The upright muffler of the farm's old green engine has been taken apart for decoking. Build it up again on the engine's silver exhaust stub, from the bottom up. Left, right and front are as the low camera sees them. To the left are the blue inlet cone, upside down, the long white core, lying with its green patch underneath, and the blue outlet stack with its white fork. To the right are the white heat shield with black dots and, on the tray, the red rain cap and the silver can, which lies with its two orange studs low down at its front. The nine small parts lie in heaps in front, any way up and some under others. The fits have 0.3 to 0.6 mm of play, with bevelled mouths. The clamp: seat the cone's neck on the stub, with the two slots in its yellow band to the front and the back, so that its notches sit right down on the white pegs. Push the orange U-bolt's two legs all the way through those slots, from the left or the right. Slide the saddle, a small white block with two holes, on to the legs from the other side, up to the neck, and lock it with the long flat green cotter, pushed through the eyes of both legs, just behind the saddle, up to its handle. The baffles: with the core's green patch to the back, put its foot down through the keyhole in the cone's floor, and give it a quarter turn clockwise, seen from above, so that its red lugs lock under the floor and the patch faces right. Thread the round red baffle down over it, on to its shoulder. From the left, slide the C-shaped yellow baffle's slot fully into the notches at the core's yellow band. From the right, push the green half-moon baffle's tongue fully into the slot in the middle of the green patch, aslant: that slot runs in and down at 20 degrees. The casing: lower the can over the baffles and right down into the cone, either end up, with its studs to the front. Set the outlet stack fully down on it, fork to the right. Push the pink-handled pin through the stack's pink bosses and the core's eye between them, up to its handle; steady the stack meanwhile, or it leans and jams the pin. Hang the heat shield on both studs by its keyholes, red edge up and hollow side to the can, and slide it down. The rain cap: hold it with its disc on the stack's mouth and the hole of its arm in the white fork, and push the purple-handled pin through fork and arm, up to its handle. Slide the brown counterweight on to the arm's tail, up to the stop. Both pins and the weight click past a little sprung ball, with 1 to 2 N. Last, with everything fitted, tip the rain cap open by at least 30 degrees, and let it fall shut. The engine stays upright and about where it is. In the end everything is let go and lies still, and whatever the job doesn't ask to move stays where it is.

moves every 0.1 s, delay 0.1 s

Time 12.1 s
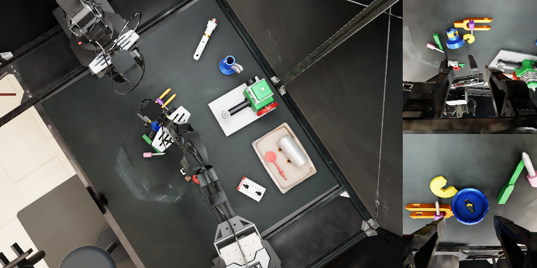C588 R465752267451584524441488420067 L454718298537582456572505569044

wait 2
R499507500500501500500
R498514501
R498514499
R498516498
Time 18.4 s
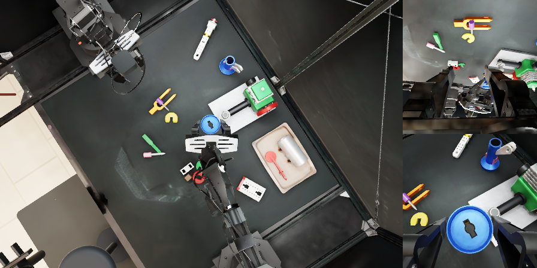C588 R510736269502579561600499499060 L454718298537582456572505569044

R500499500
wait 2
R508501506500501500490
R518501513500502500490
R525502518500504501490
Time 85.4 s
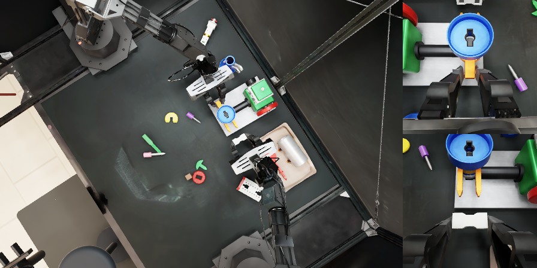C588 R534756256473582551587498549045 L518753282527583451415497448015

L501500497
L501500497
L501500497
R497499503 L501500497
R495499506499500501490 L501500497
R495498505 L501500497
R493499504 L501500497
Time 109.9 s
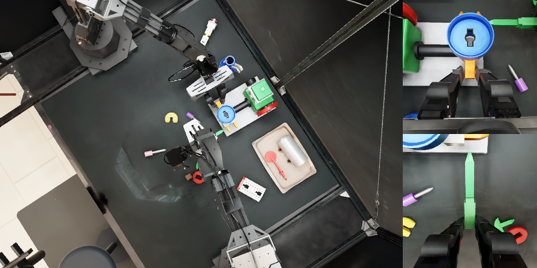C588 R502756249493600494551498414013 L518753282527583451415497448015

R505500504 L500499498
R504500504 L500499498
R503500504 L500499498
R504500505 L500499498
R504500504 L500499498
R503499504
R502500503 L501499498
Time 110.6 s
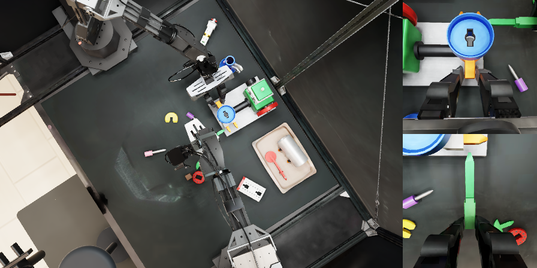C588 R503755250493600494550498413013 L518753282527583451415497448015

L501499498
L501499498
L500499498
L501499498
L501499498
L500499498
L501499498
R501501501 L500499498
R503502501 L501499498
R505501502 L501499498
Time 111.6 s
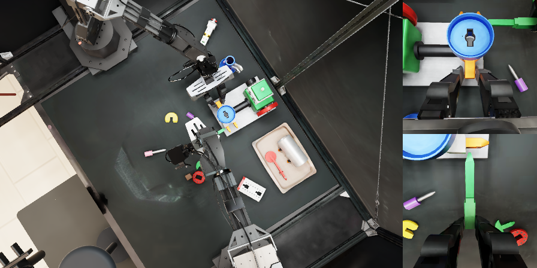C588 R503755251493600495550499413013 L518753282527583451415497448015

R506501503 L500499498
R507501504 L501499498
R507501504 L501499498
R506500503 L501499498
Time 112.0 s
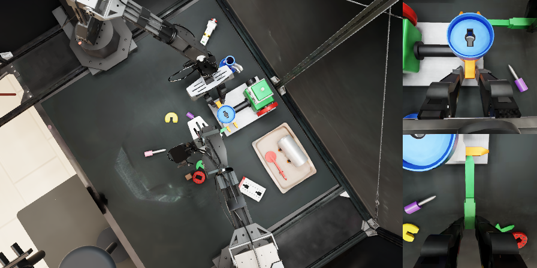C588 R505755252493600494550499413014 L518753282527583451415497448015

R505500503 L501499498
R503499502
R502500501
L500499498
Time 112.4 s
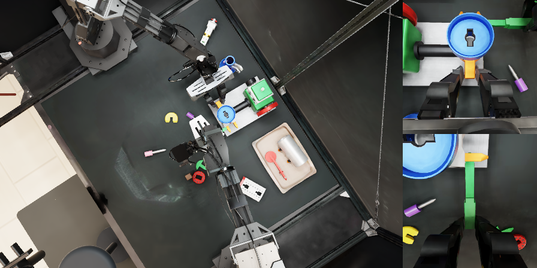C588 R506755252493600494550498413014 L518753282527583451415497448015

L500499498
hold
hold
hold
R501499501 L500499498
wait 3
L500499498
L500499498
hold
L500499498
hold
R506500503
R512500507
R511500507 L500499498
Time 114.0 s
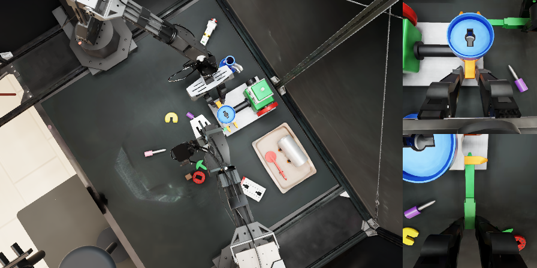C588 R507755253493600494550498413014 L518753282527583451415497448015

R512500507
R509500506
R509500506
R509501505 L500499498
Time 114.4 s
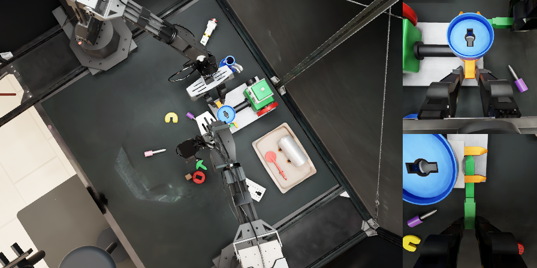C588 R512755255493600494550498413014 L518753282527583451415497448015

R505501503 L500499498
R505501503
R506500504 L500499498
R507500504
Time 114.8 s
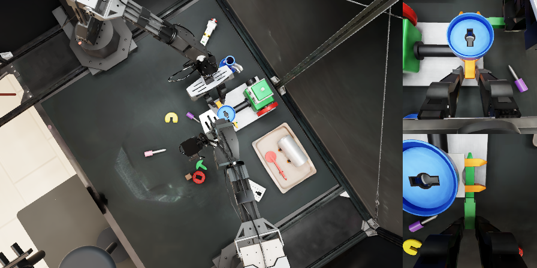C588 R514755256493600494550498413014 L518753282527583451415497448015

R505500504 L500499498
R504501503
R502500502
R502500502
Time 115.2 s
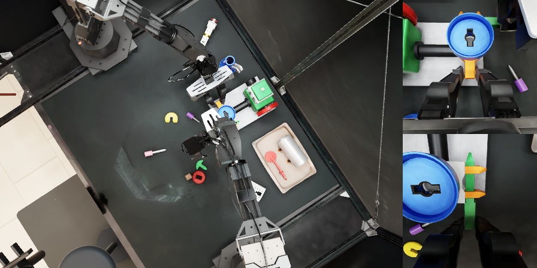C588 R515755257493600494550498413014 L518753282527583451415497448015

R502501501
R502501501
R502501501
R502500501
R502500501
R502500501
R502500501
hold
L500499498
L500499498
hold
L500499498
R501500501500500500514 L500499498501500500514
R501500501500500500514 L500499498501500500514
R500500500500500500511 L500500499501501500511
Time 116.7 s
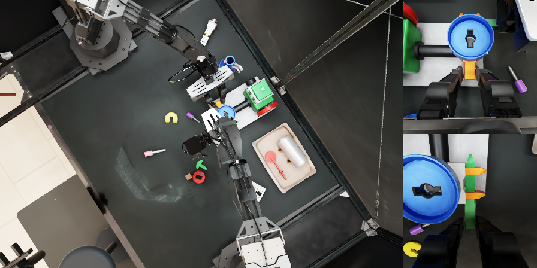C588 R517755258493600495550499413025 L518752280528582450415497448027

R494501496 L500502506
R494501496 L500503508
R495501496 L500503507
R495501497 L501502506
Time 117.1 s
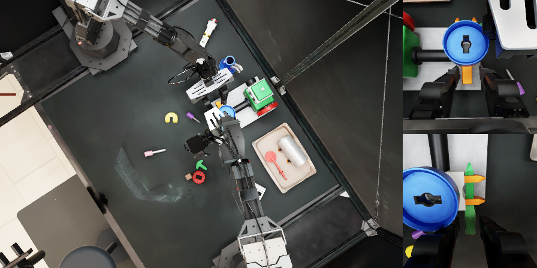C588 R517755258493600495550499413026 L518753280528583451415498448028

R495501497 L500502503
R496500498 L499502502
R498500498 L499502500
L499500500
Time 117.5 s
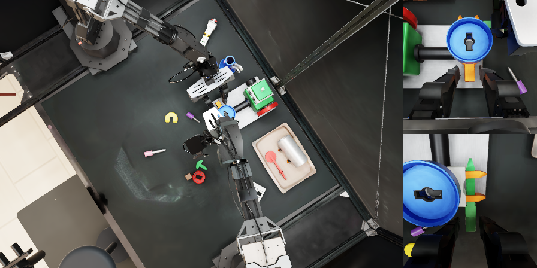C588 R516755258493600495550499414026 L518753281528583451415498448028

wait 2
R501491500 L498491505499499500500
R501480500 L496482511
R500463496502506500500 L501467512497496496500
R499449492505512500500 L508456510494493493500
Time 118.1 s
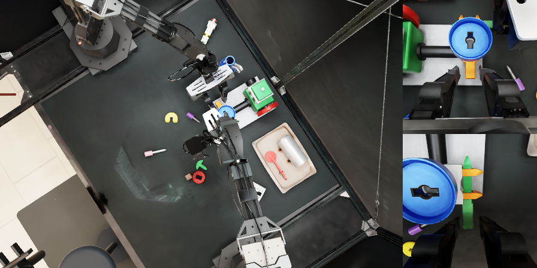C588 R516752256494599492548496412026 L518748283529582450416497446028

R497438479510523501500 L524445503488487487514
R497438465512532501500 L536438499484482483514
R498443453513537503500 L544433504481477482508
R500449448513538506500 L547430510479473482500
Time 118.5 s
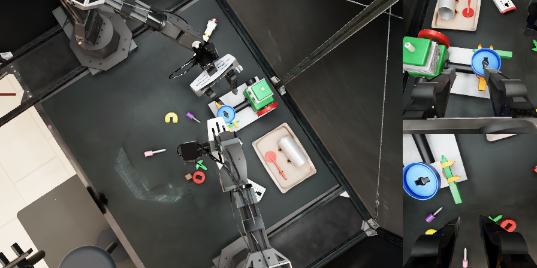C588 R514732246492599506512507401026 L528729284551567446427499431041

R503459445513539509500 L549428524478468482500
R506468444512539510500 L547429534478464484500
R509478444511538513500 L540441550478460489500
R509485444511537516500 L533453560478457493500
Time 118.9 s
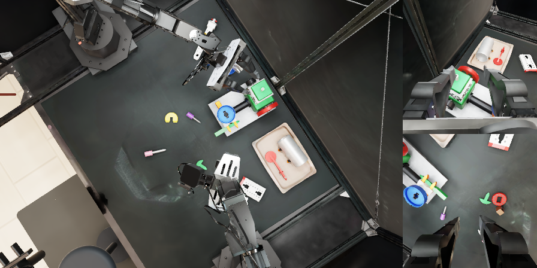C588 R514719226488596526461520410026 L544708295580543459461488409041

R511494447510537519500 L520478569480456501500
R511501449509536520500 L509497572481455507500
R511509455507533521500 L493522567482457515500
R510514461506529521500 L480539561482460520500
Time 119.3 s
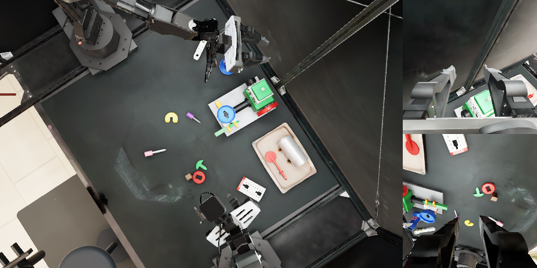C588 R517716207480587545420512441026 L548707320590544497514466407041

R508514474504521516500 L467553548485465524500
R505512485502514510500 L459561539487469527500
R503508495500506504500 L452565527488473529500
R501505500 L446567519489476530500
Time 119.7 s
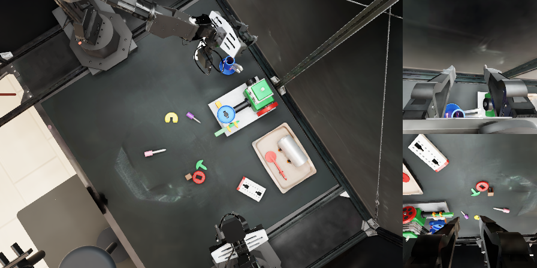C588 R518719199476582553409500459026 L536726335568570520559463428041

R501504503 L440565510490479532500
R502504504 L436563505490481532500
R502505504 L436555499490483531500
R502505504 L437549496491485530500
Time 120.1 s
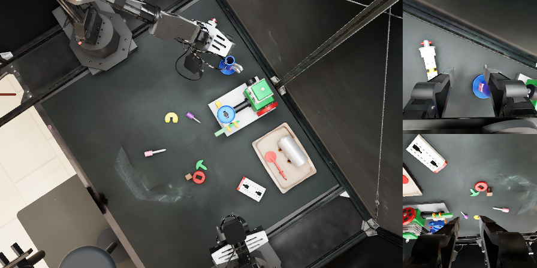C588 R518719199476581553409499459026 L515747337533592522584482449041

R501504503 L451535495493490522500
R501502502 L465524495495494516500
L480513498498498509500
L489507500499499505500
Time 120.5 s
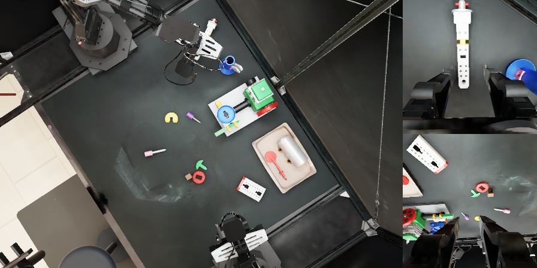C588 R519720199476582552409500459026 L503756336511598518591497458041

L494504500
L495504500
L496504501
L496504501
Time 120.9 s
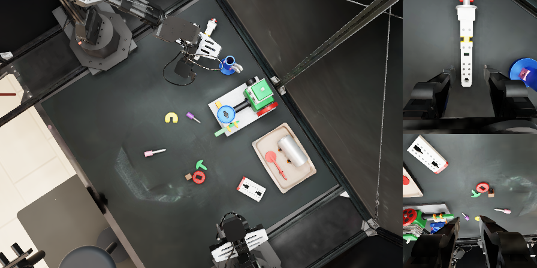C588 R519720200477582552409500459026 L502756336510598518591498459041

L496503501
L497502500
hold
hold
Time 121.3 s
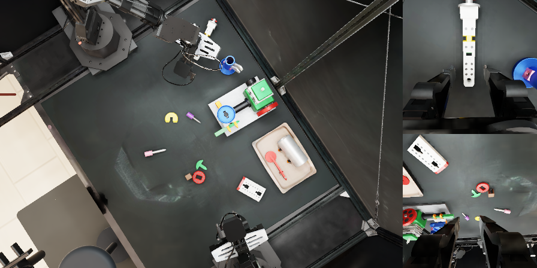C588 R519720200477582552409500459026 L501757336509598518591499458041

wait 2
L501507500
L501515500
L502512500
L501511501
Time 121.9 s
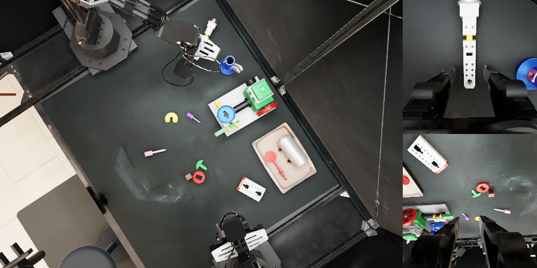C588 R519720200477582552409500459026 L501761336508598517591500457041

L501511502
L501511502
L502508501
L501506500
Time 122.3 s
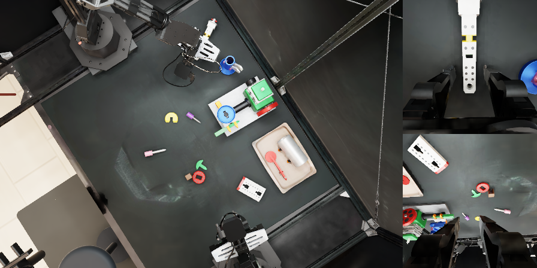C588 R519720200477582552409500459026 L501764336508598517591500457041

L502507501
L502507501
L501506501
L501505501
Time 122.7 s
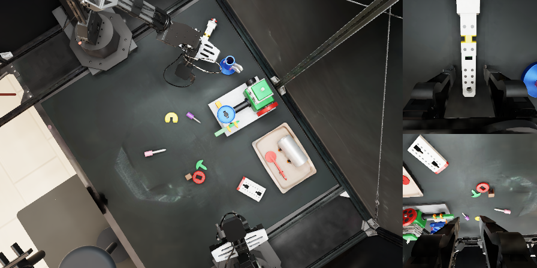C588 R519720200477582552409500459026 L502766336509598518590500457041

L500506501
L499505501
L498505501
L498505500
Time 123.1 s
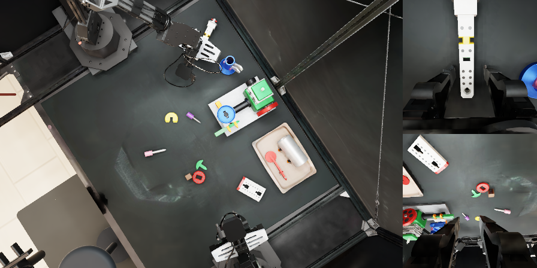C588 R519720200477582552409500459026 L502766336510598518590498457041

L498505501
L498505501
L498505501
L498505501
L498505501
L498505501
L498505501
L498505501
L498505501
L498505501
L497503501
L498501501
L497500501
L498499500
L498499500
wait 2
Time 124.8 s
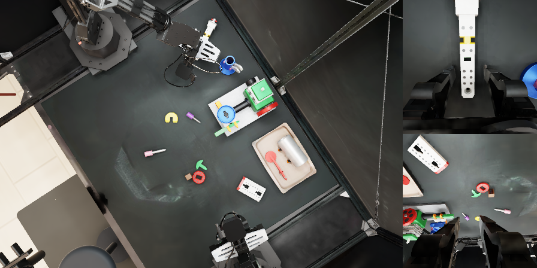C588 R519720200477582552409500459026 L502766336509598518591499458042

hold
L499499500500500500460
L500499500500500500460
L501499500500500499472
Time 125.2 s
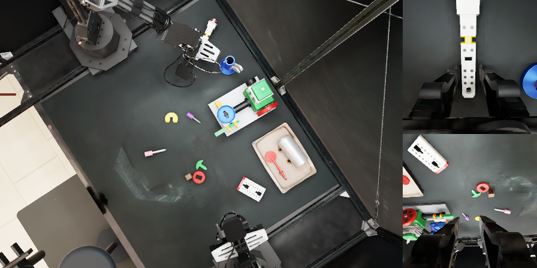C588 R519720200477582552409500459026 L501766336509598518591500458024

L501499500500500499481
L500500500500500499481
L500500500500500499481
hold
hold
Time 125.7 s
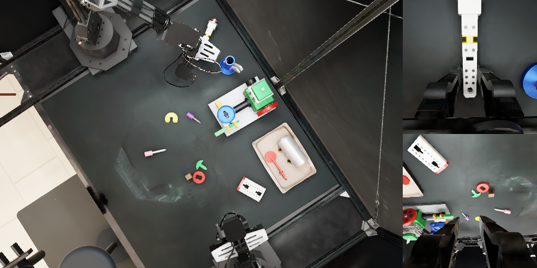C588 R519720200477582552409500459026 L501766336509598518591499458019

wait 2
L500491499
L501482500
L504471498502505500490
L508464495503509499490
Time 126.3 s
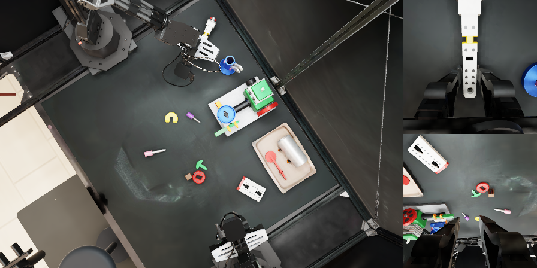C588 R519720200477582552409500459026 L500764337508598519591501458019

L517459491506522497490
L521458488510533497490
L524459485514540498490
L524460484517543499490
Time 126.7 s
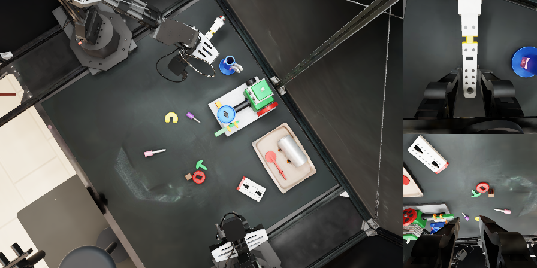C588 R519720200477582552409500459026 L504751335516595526571507430019

L523460483519545500490
L522460483521544501490
L520461482523543503490
L518462482524542503490
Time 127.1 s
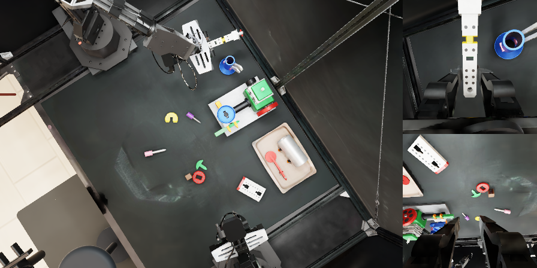C588 R519720200477582552409500459026 L511739330529588537523531408019

L517463482526541504490
L516463481527540505490
L514464480529539506490
L513465479531538507490
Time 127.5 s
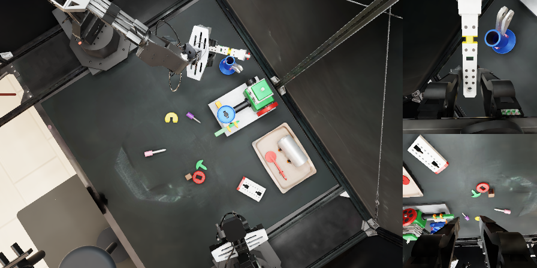C588 R519720200477582552409500459026 L515729324543578546475559424019

L512467478533536508490
L511469477534535508490
L509472475536533509490
L508474474537532509490
